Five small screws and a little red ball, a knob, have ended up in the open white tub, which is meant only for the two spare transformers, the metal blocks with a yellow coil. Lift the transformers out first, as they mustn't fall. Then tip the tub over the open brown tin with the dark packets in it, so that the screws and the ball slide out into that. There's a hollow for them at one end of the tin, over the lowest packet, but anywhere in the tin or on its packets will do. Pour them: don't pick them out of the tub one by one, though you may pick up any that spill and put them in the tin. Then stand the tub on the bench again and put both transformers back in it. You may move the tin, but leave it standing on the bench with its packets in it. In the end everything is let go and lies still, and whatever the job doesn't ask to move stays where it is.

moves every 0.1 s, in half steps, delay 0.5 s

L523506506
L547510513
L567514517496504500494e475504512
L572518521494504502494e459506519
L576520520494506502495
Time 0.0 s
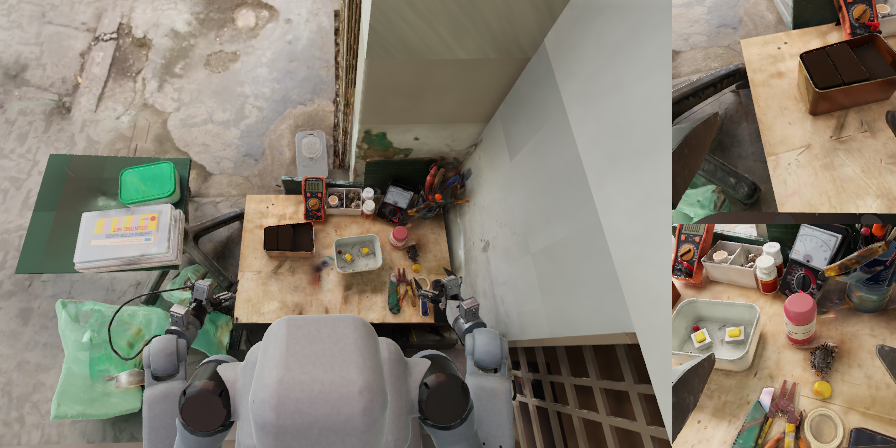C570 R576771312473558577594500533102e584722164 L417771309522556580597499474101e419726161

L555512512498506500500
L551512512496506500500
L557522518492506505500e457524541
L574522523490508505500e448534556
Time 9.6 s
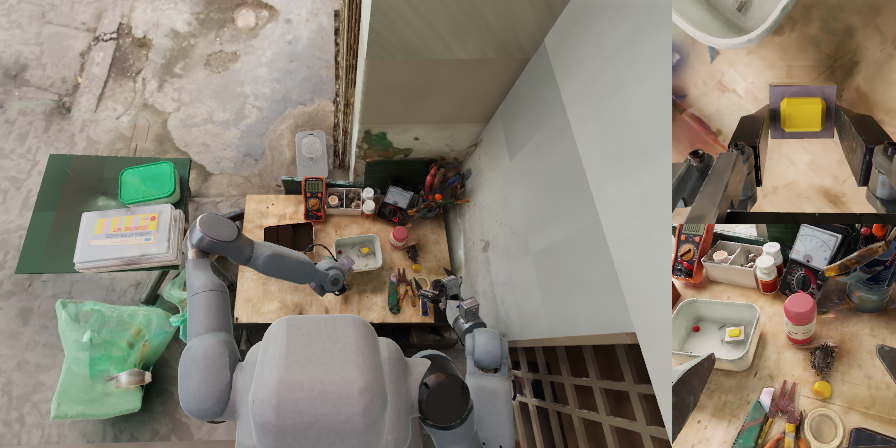C570 R576771312473558577594500533102e584722164 L506828310510599510573500432040e423704314

L502508502502502500515
L502506500500500500513
L502504500500500500505e496510496
L502504498e496510496
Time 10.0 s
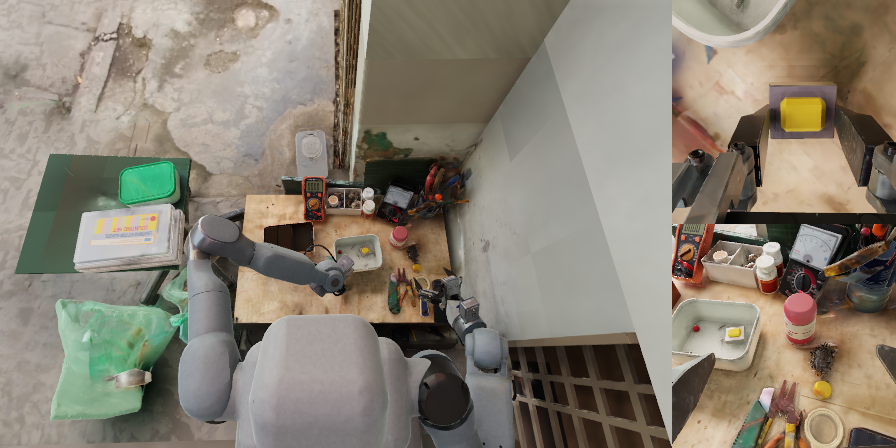C570 R576771312473558577594500533102e584722164 L506831310510599510573500432040e423706314

hold
hold
hold
hold
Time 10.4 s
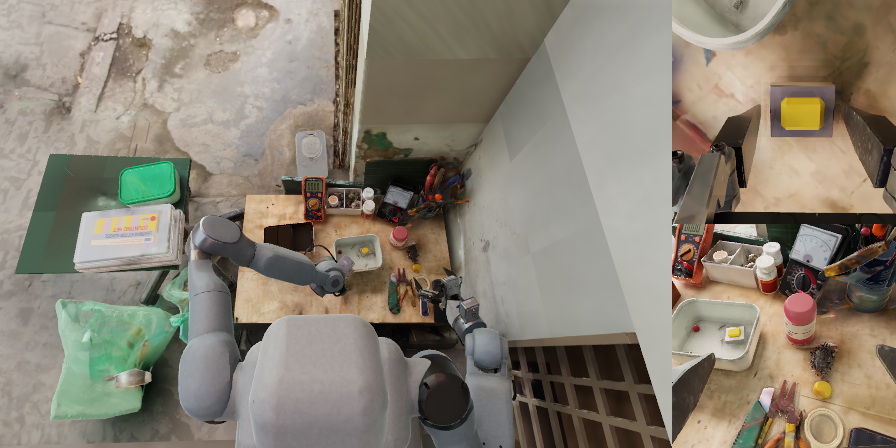C570 R576771312473558577594500533102e584722164 L506831310510599510573500431053e423707314

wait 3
L502474504
L502450506
L518420529502502496500
L529408546502506496500
L539428561505512492500
L541454563509518489500
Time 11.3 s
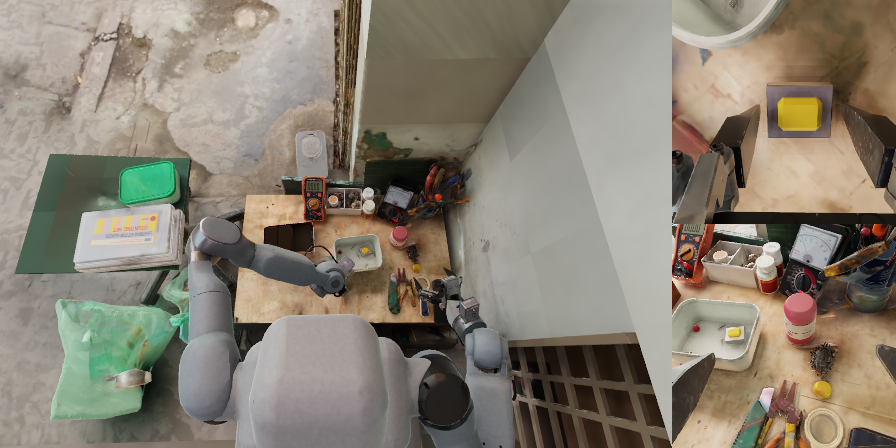C570 R576771312473558577594500533102e584722164 L506831310509599510573500431053e423705314

L530472556507516491500
L532480560507518489500
L537490563509522489500e521464510
L521496545506514494500e525460512
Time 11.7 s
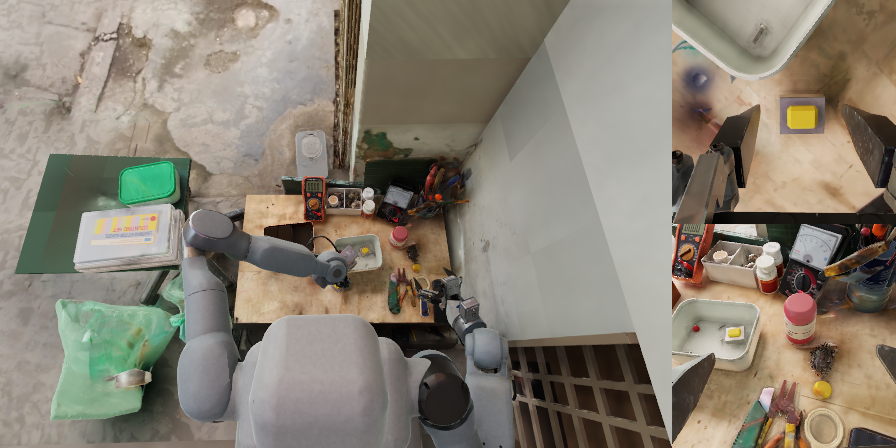C570 R576771312473558577594500533102e584722164 L511816317513598511570499428053e421698315

L517500543508514493500
L519504541507516491500
L516504533506512494500
L514504527506512494500e516480505
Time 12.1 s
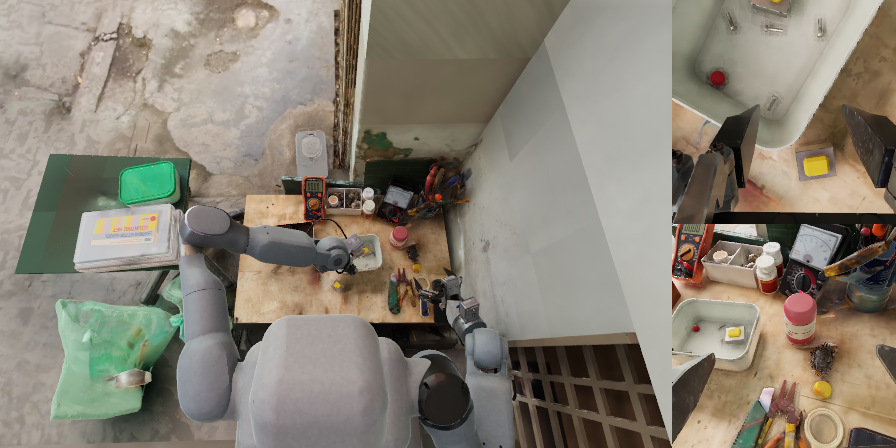C570 R576771312473558577594500533102e584722164 L519812328523596513558497419053e422694316

L516504523505512492500e516478505
L508504525506512494500
L505504520504510496500
L507504516504506498500
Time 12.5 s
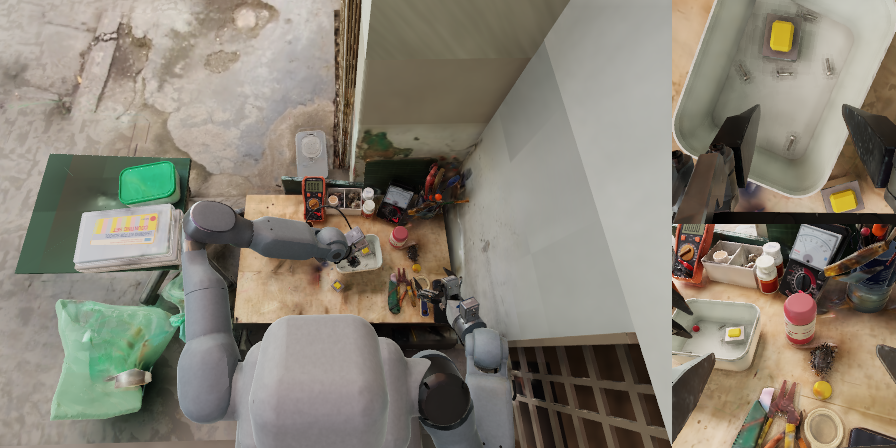C570 R576771312473558577594500533102e584722164 L522813335529595515549498413053e425689317

L509504511504504498500
L509504509502504496500
L507506508502504496500
L507508508502504498500
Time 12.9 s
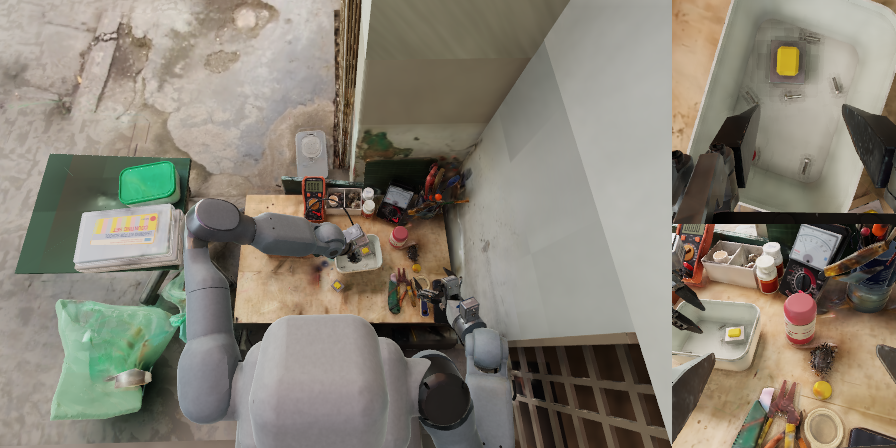C570 R576771312473558577594500533102e584722164 L525814339535593514541499409053e427688318

L506506504
L504502502
hold
hold
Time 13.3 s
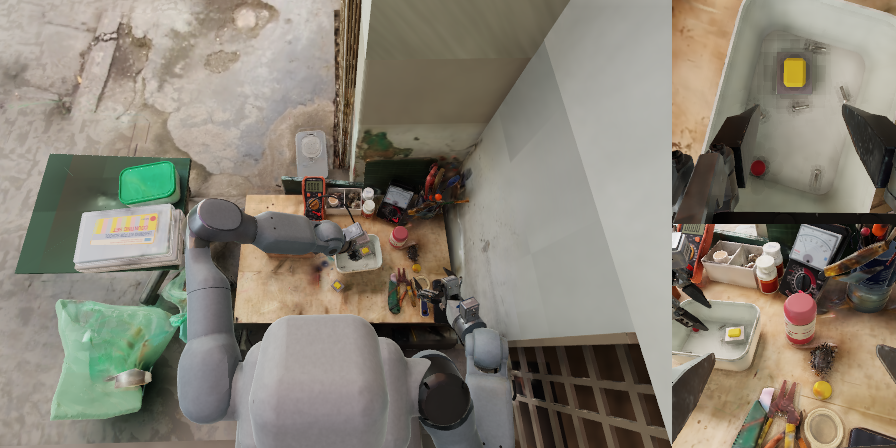C570 R576771312473558577594500533102e584722164 L526814341537591515538500408053e428688318

hold
L514520501
L527540506
L529554506
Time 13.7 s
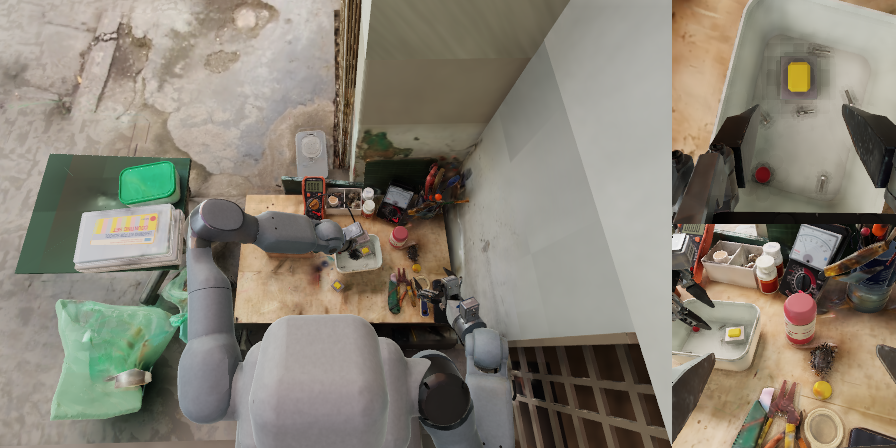C570 R576771312473558577594500533102e584722164 L527815342538591515537500407053e430690318

L523558512e522564494
L511538509e503548492
L506528504
L510524505
L510526503
L508520503
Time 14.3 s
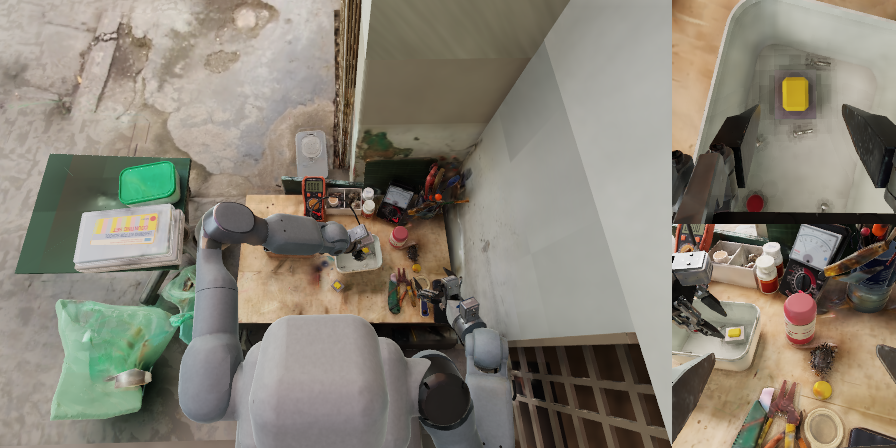C570 R576771312473558577594500533102e584722164 L532824343538591515536501407053e434696318

L504510504500500500460e498520494
L502504502500500500460e492514495
L500500498498498498460
L498500500500500500466
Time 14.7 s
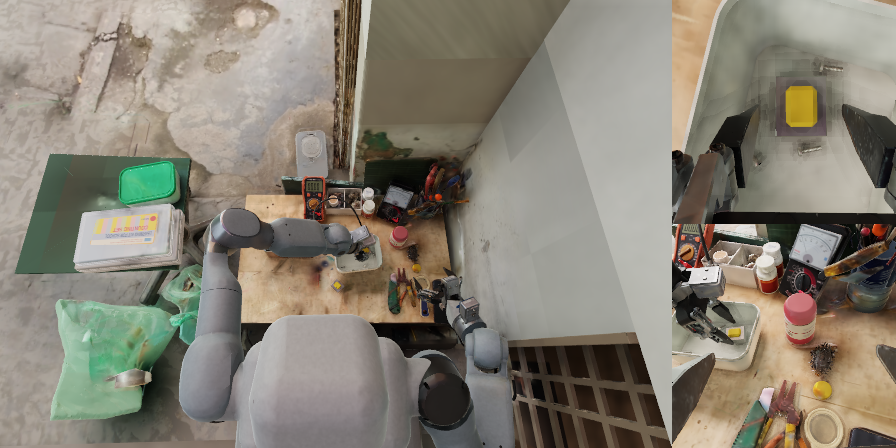C570 R576771312473558577594500533102e584722164 L534830344538591515537500407053e436702317

L498500500500500500466
L500500500500500500466
L500490500
L500480498
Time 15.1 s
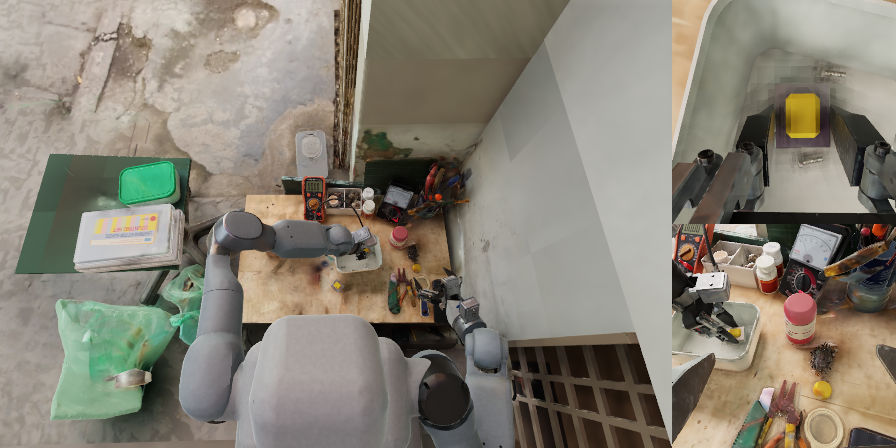C570 R576771312473558577594500533102e584722164 L534831344538591515537500407034e437705317

L500462502
L500450504
L502464506
L502484504
hold
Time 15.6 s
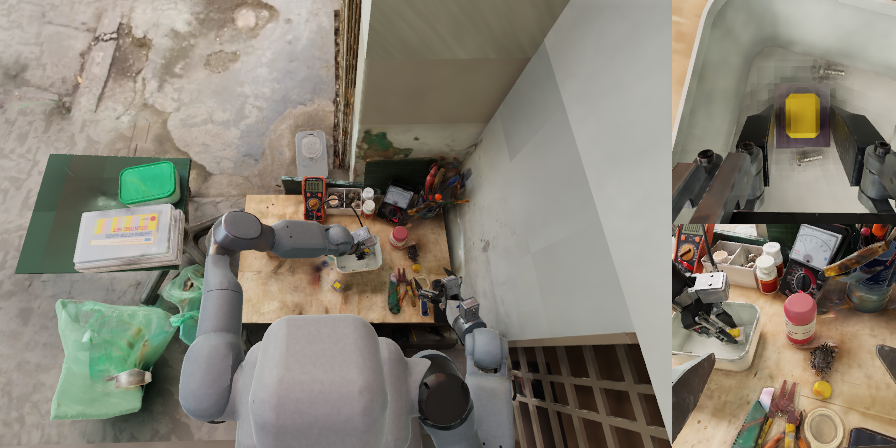C570 R576771312473558577594500533102e584722164 L534830344538591515537499407034e436704317

hold
hold
hold
hold
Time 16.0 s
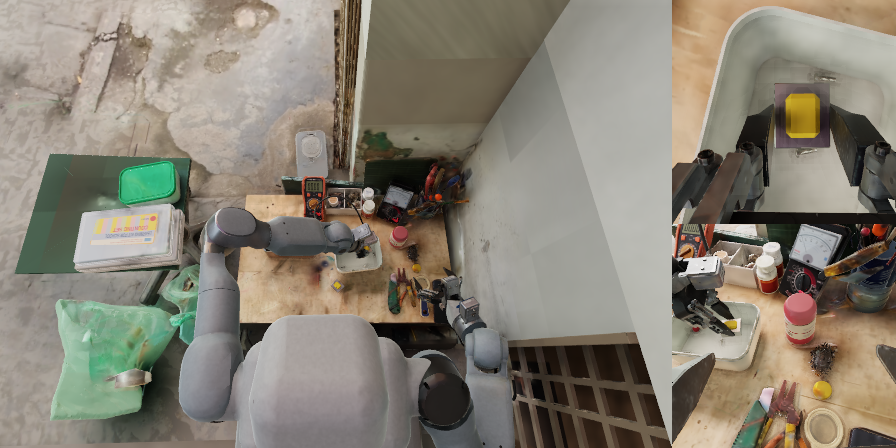C570 R576771312473558577594500533102e584722164 L534824344538591515537500407034e433700317

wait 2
L499478484
L496458466
L495442432
L493438404
L494458398
L497476410
L492486420
L498492446
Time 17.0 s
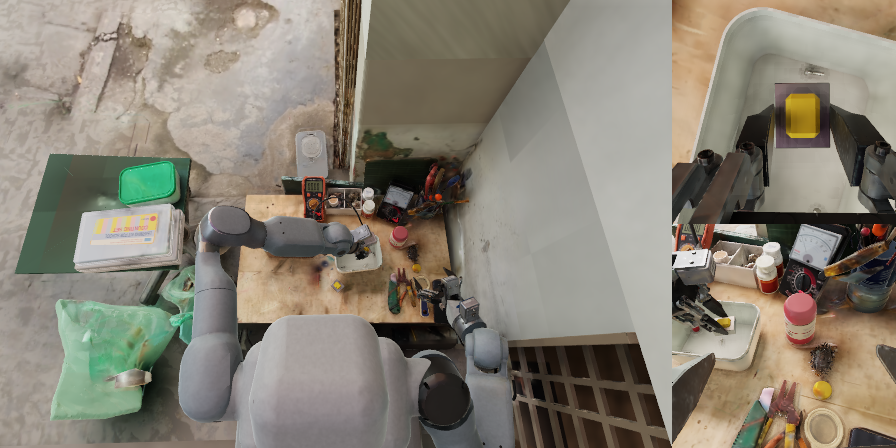C570 R576771312473558577594500533102e584722164 L532817339538591516538501408034e430697317

L500514446e508504501
L496534444e510518499
L492536442
L497544458
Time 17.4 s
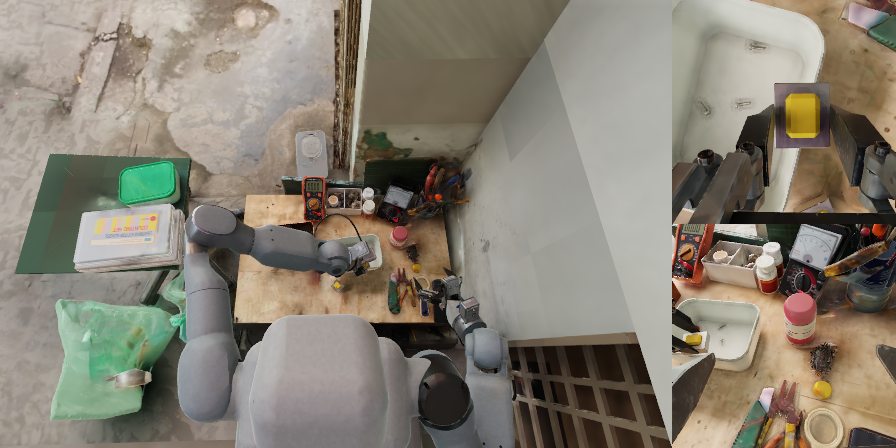C570 R576771312473558577594500533102e584722164 L530810322537591516538501407034e424695316

L500550472
L499544480
L499538488
L502534496
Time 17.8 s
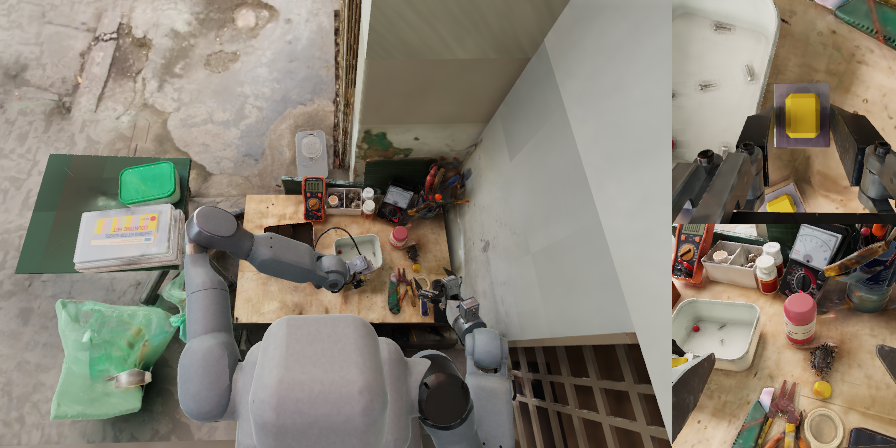C570 R576771312473558577594500533102e584722164 L529815312538591515537500407034e424698316

L499534492e497534490
L502522494e495528490
L502518494
L502516498
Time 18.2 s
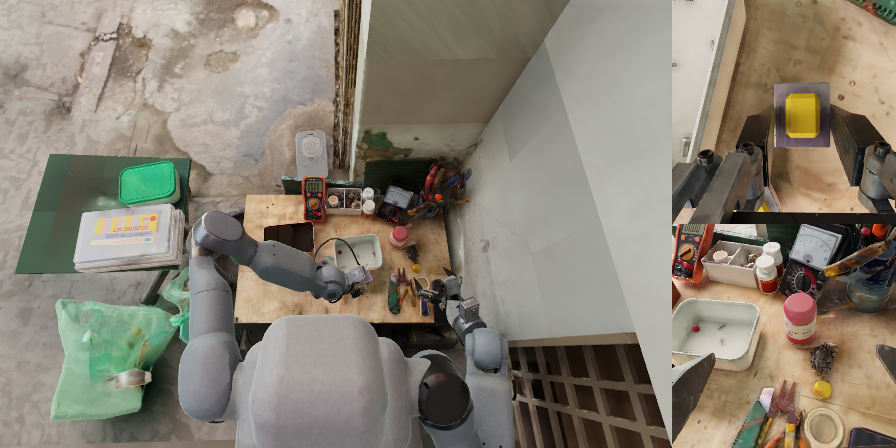C570 R576771312473558577594500533102e584722164 L529822309538591515537500407034e425704315

L502516498
L502516496
L504516496
L504514496e497518492
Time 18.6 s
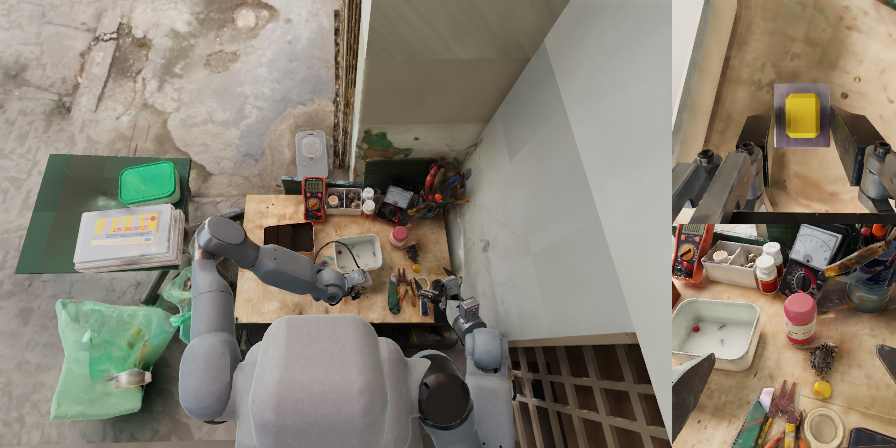C570 R576771312473558577594500533102e584722164 L528827308538591515537500407034e426708314

L504510496500500498515e495518492
L502510496498500500515
L500508498500500500513
L500506498500500500505
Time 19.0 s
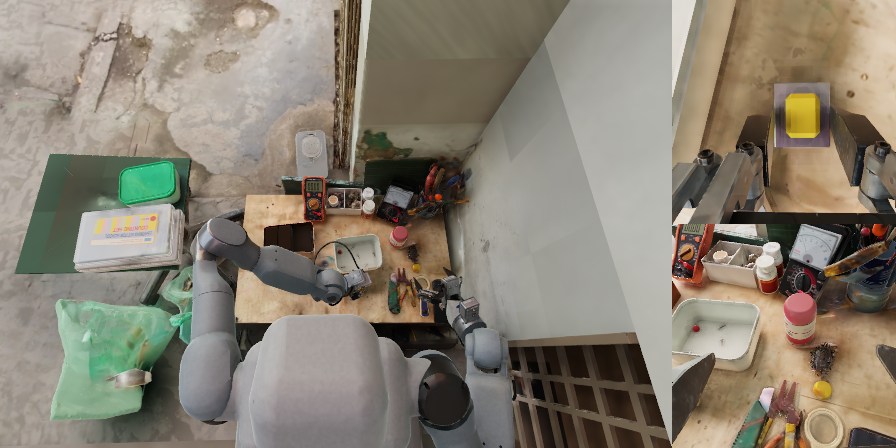C570 R576771312473558577594500533102e584722164 L528830308538591515537500407034e426710313

L502504496
L502502498
L502504498
L502504498
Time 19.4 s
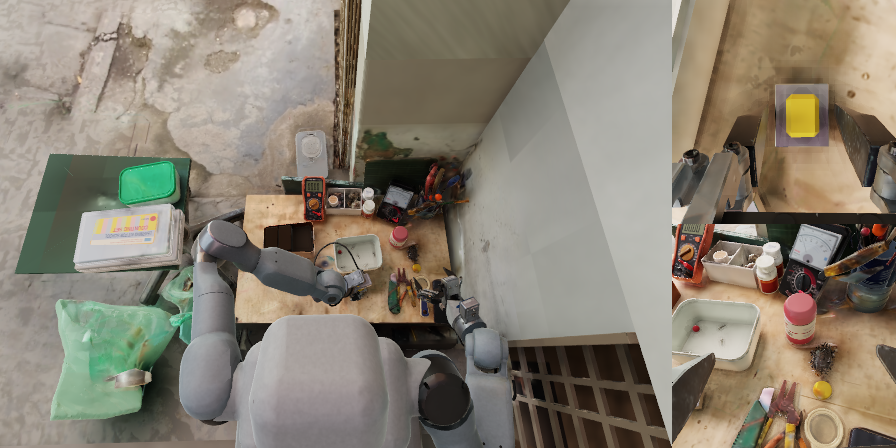C570 R576771312473558577594500533102e584722164 L529831308538591515537500407046e426711313

L502502496
hold
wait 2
L500476502
L500450504
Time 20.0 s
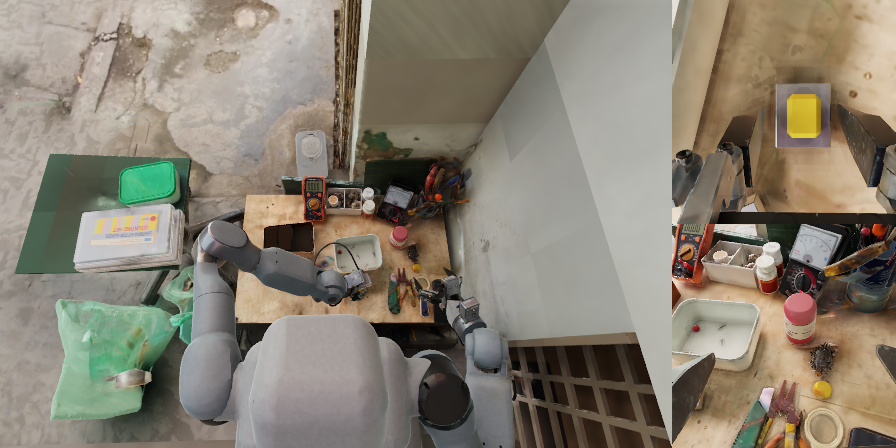C570 R576771312473558577594500533102e584722164 L529831308538591515537500407047e426711313

L496420532502502498500
L494406553
L491424569504504494496
L495446569503506488500
L487462573503504488500
L490478553504502494500
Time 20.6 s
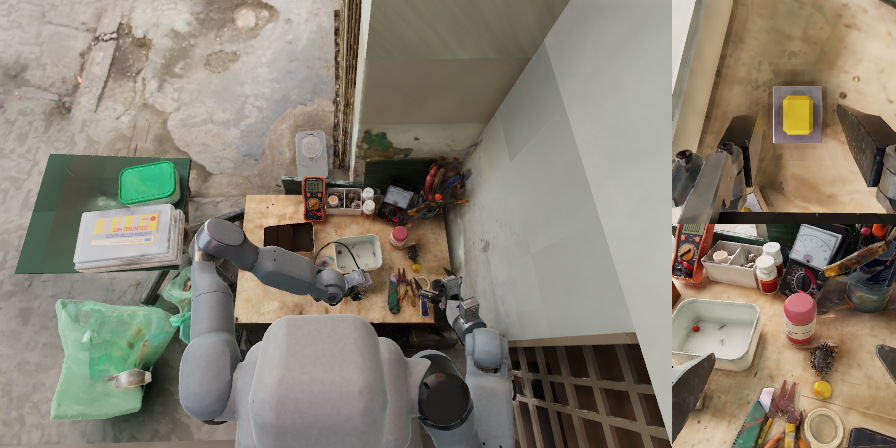C570 R576771312473558577594500533102e584722164 L529823308539591514536499407047e423707313

L490488555504504494495
L493488563503508488495e486476497
L484488583505504488500
L484494583505506486495
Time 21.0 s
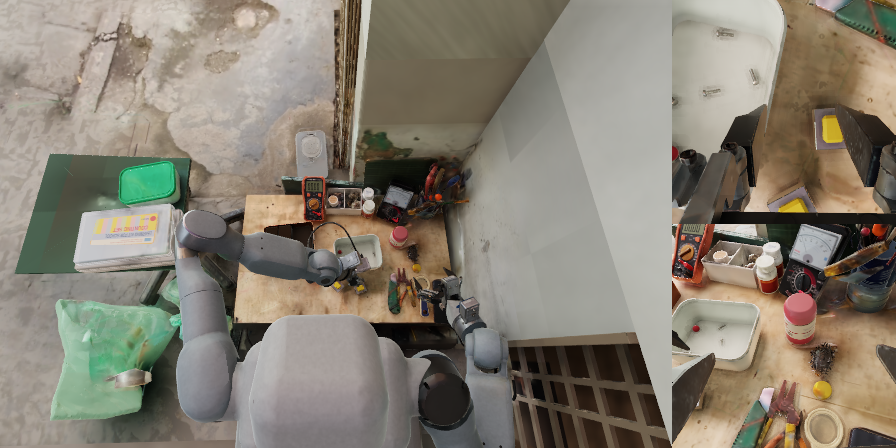C570 R576771312473558577594500533102e584722164 L528811321546588513532497405044e417697314

L488498579505508484495
L484504561503504490500
L486508551503504490495e485522491
L491508545503506486495e485528489
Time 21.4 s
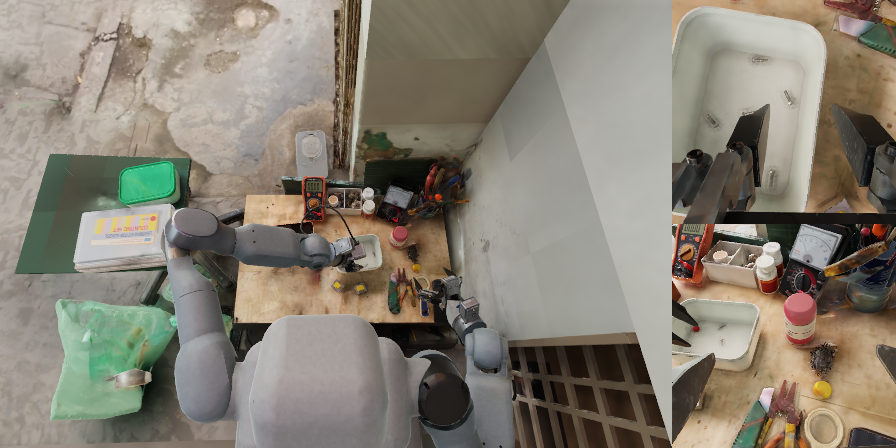C570 R576771312473558577594500533102e584722164 L527808331554584512527496404040e413693313

L489506545503502488500
L493504539503504490500
L496504532501504490500
L494506531501502492500
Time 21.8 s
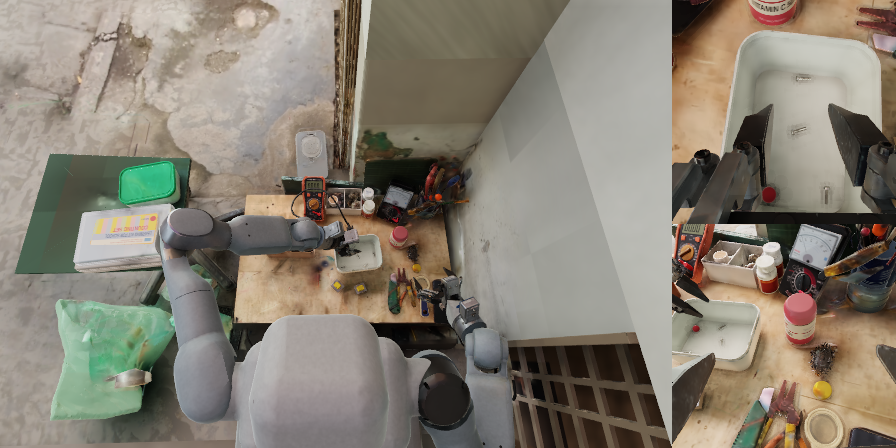C570 R576771312473558577594500533102e584722164 L526808342563577510520496402035e411694312

L498504524502504494500
L499506518502502494500
L499506518
L499508512502502498500
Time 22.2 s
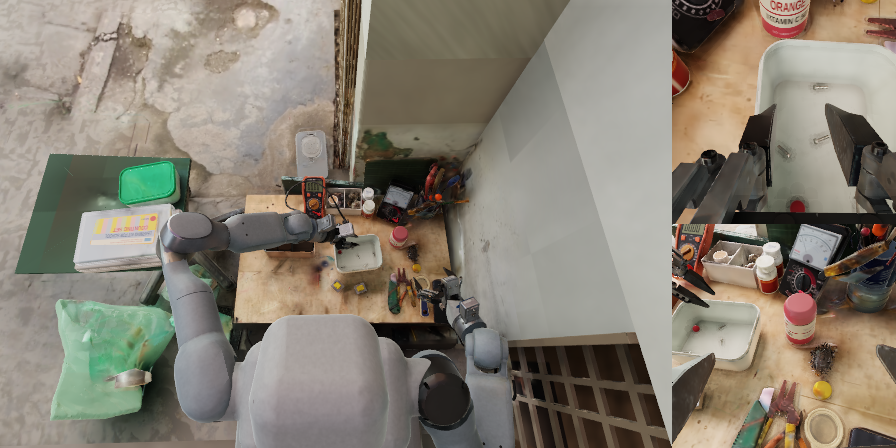C570 R576771312473558577594500533102e584722164 L525809349570571508516496401032e410698311

L501504514502502496500
L499506514502502496500e500518496
L497504512
L499498508
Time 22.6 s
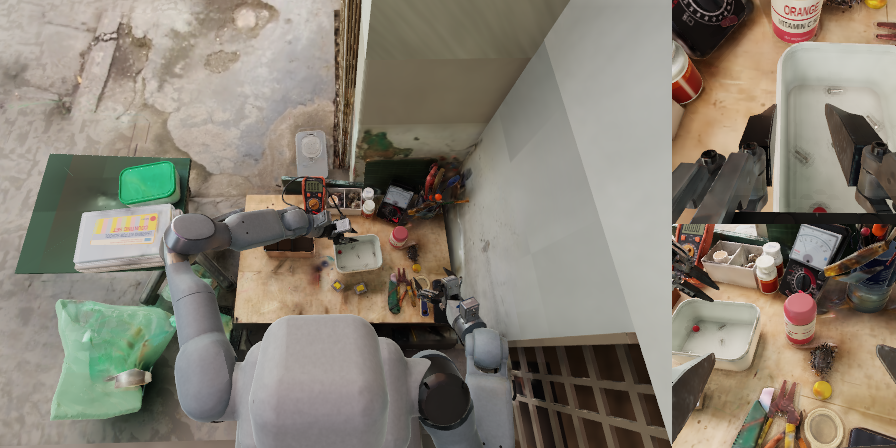C570 R576771312473558577594500533102e584722164 L525811352572568507514496401032e411700311

L498496506
L498498504
L500498504
L500498504
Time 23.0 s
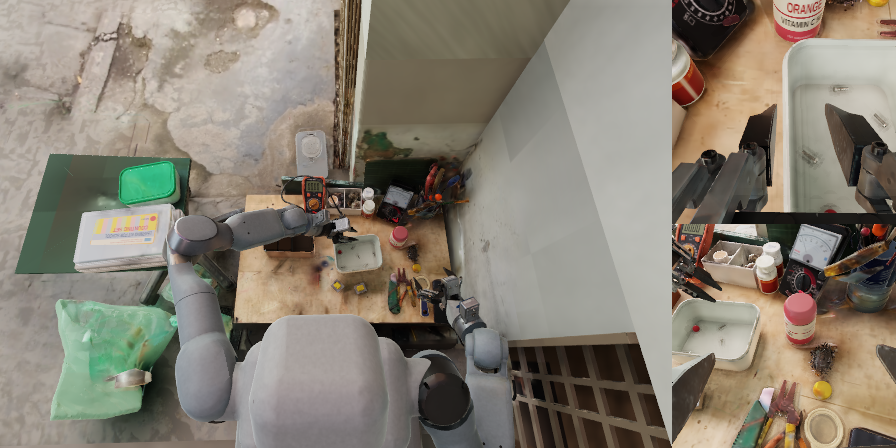C570 R576771312473558577594500533102e584722164 L525812354574567506512496401032e412702311

L500498504
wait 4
L504522502
L508546501
L510554495
L508548495
L506536498
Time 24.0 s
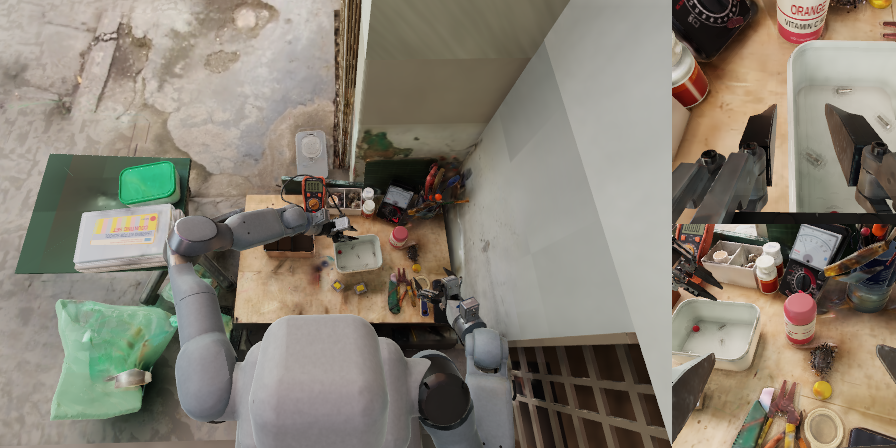C570 R576771312473558577594500533102e584722164 L525811354574567507512497401032e412704311

L506528496e508530493
L502516496498500500468e501520492
L502506498498500500468
L498502500500500500479
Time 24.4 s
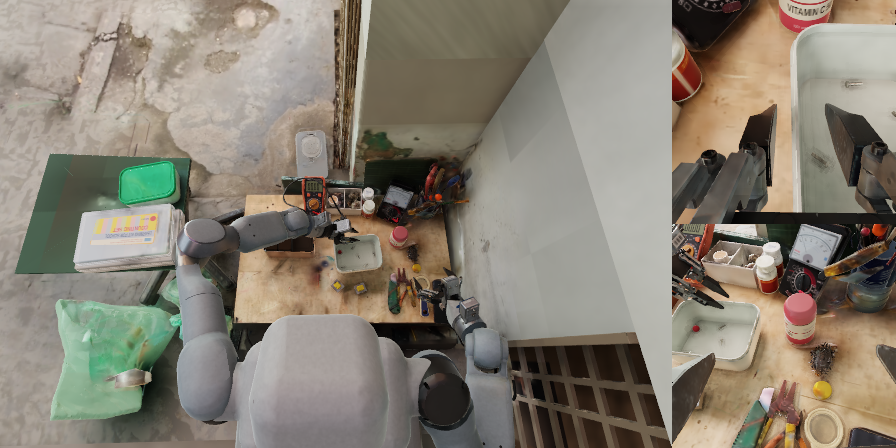C570 R576771312473558577594500533102e584722164 L527820355574566507513497401032e415709310

hold
hold
hold
L500490498
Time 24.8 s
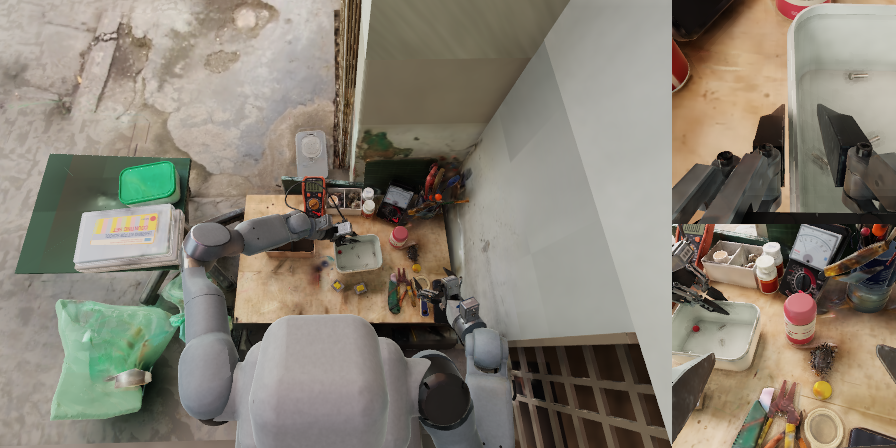C570 R576771312473558577594500533102e584722164 L527823355575566507512496401002e417712310

L500480498
L500462502
L502450504
L504464504
L504484502
hold
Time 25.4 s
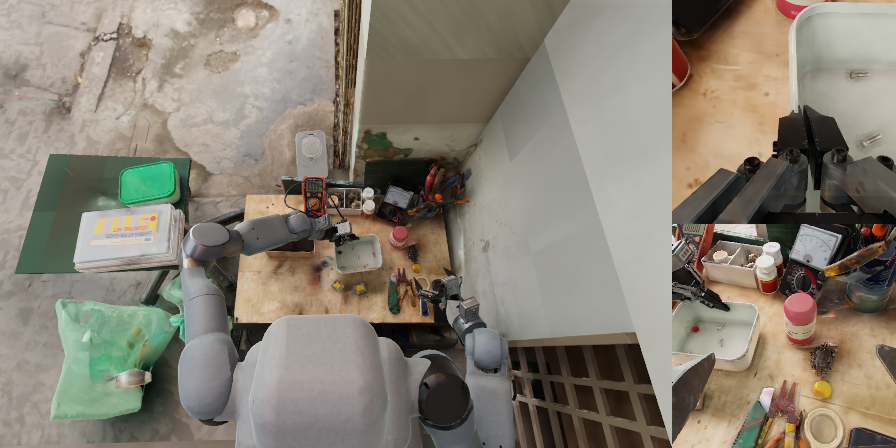C570 R576771312473558577594500533102e584722164 L527822354575566507512496401003e416711310

hold
hold
hold
hold
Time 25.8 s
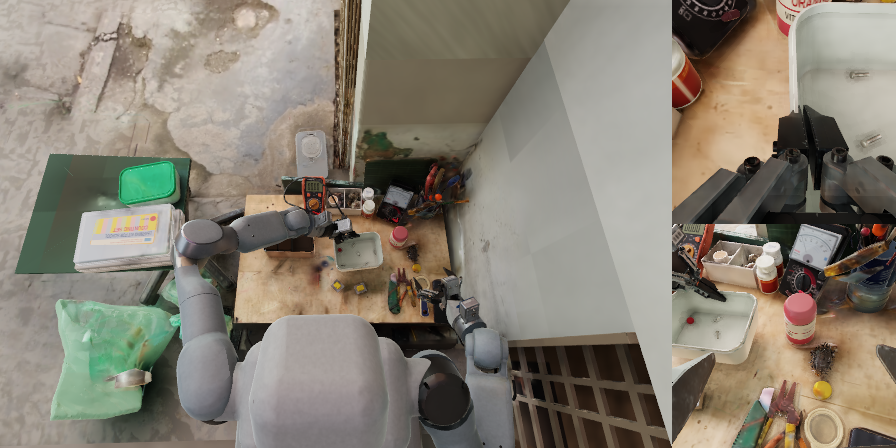C570 R576771312473558577594500533102e584722164 L527816354575566507512497401003e414708310

hold
L502474502502502502498
L504448504504504504498
L513414513516512505498
L517398517527520508498
L506404522531524510498e484440505
L490422527531524512498e482450499
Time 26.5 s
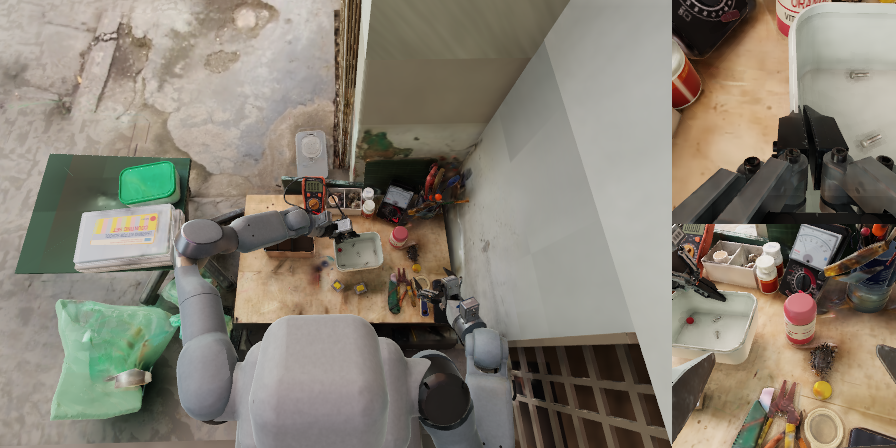C570 R576771312473558577594500533102e584722164 L527815354574567506512497401003e413705310

L468438532529522512498
L459442537529524510498
L447454538529524510498
L444462534529522512498
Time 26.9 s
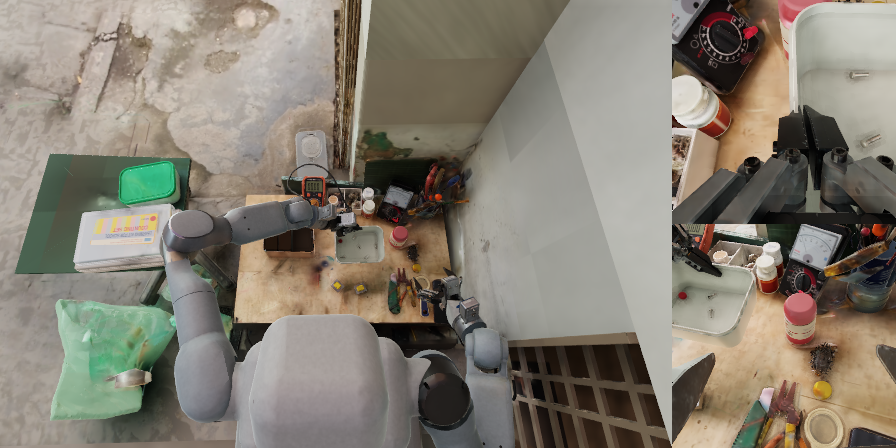C570 R576771312473558577594500533102e584722164 L529797358571570509499513401003e411694312

L469478516517514507498
L471480514517514507498e481488489
L457478517525522510498e475486486
L450468526529522510498
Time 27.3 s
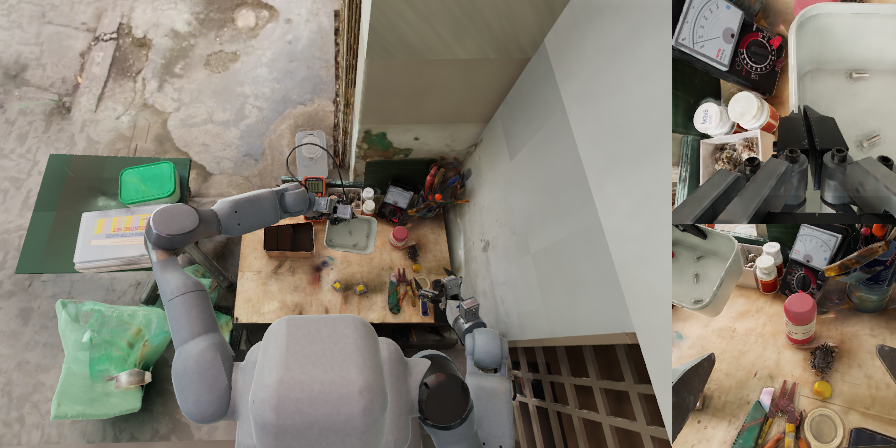C570 R576771312473558577594500533102e584722164 L520786365567573513482533407003e407685311

L452472524529522510498
L449480516529524510498
L447484514529524512498
L449488510527524512498
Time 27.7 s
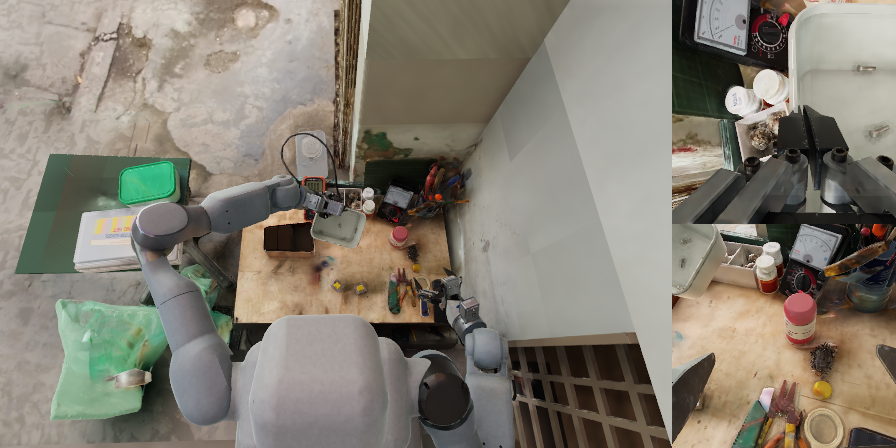C570 R576771312473558577594500533102e584722164 L511782370563576517468545417003e403679309

L450490508527524512498e466494474
L450496506527520510498e464502475
L462498501523518506498
L473502494514516505498
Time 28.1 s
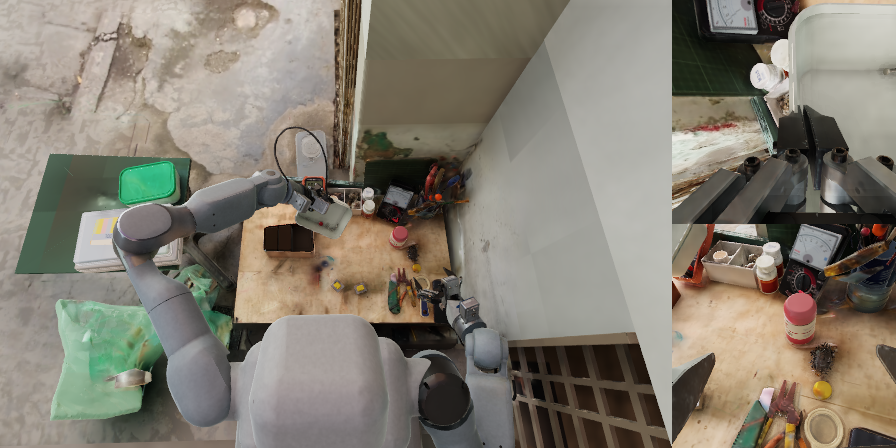C570 R576771312473558577594500533102e584722164 L500778375560577523451558435003e397674305

L476502496515514507498
L479502493517514507498
L483504489514512505498
L487504493510510505498
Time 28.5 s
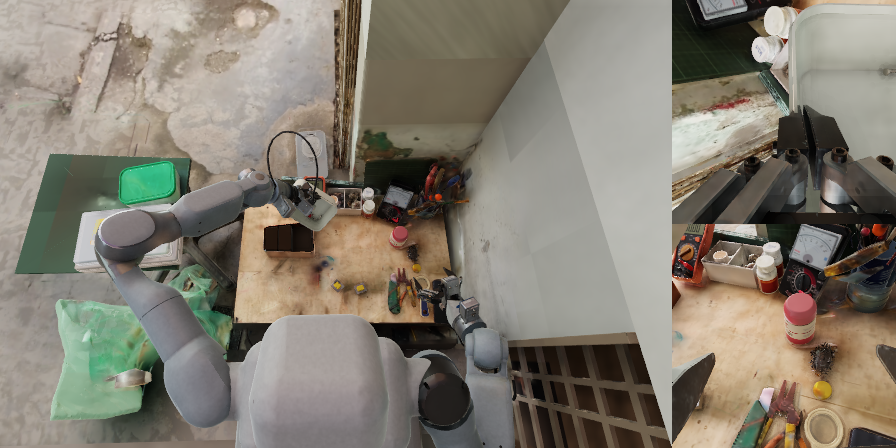C570 R576771312473558577594500533102e584722164 L490777377558576529438564456003e391672300

L493504492510508505498
L499502490510508503498e489506491
L501504486510508503498
L505504488510508505498
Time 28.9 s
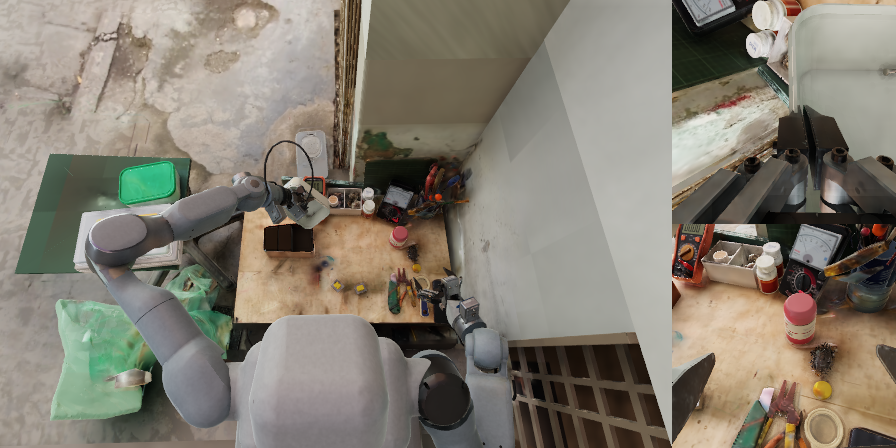C570 R576771312473558577594500533102e584722164 L485777376558575532432566469003e388671298

L505504486508508503498
L501504492504506502498
hold
hold
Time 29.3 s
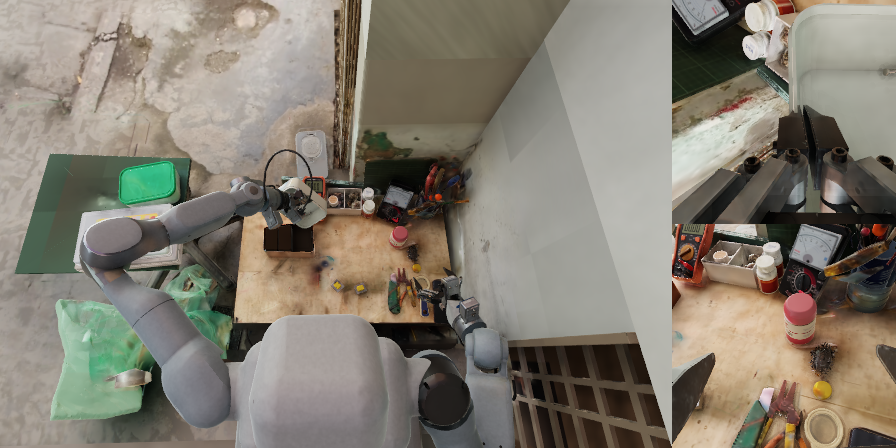C570 R576771312473558577594500533102e584722164 L484777375557574535428566478003e387671296

hold
hold
hold
hold
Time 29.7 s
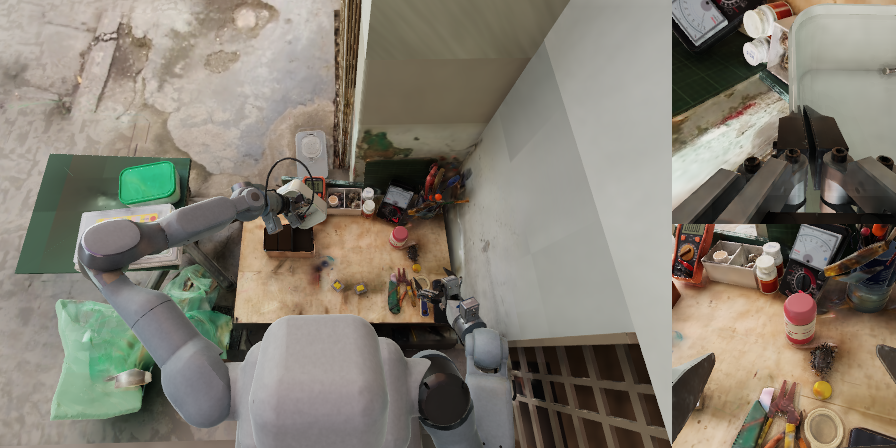C570 R576771312473558577594500533102e584722164 L485778373557574536426565483003e386671296

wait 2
L502500494506502500498
L503500486510506497498
L500504474516510497498
L498508468522512496498
L499512458523514492498
L499510456523514492498
